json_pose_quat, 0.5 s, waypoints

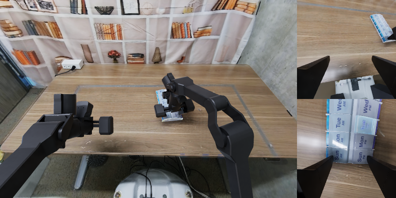R 458 -111 39, 19 -1 -98, 16 -99 5, 69. L 336 213 149, 63 -24 -74, -15 -97 19, 86. Camera 0 17 632, 70 -1 -72, -2 -100 -1
{"right": {"position": [0.458, -0.111, 0.039], "rotation": [0.015, 0.992, 0.084, 0.095], "gripper": 0.069}, "left": {"position": [0.336, 0.213, 0.149], "rotation": [0.113, 0.932, -0.037, 0.342], "gripper": 0.086}}

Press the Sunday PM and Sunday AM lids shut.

{"right": {"position": [0.455, -0.113, 0.030], "rotation": [-0.030, 0.993, 0.076, 0.083], "gripper": 0.070}, "left": {"position": [0.336, 0.212, 0.149], "rotation": [0.116, 0.932, -0.039, 0.341]}}
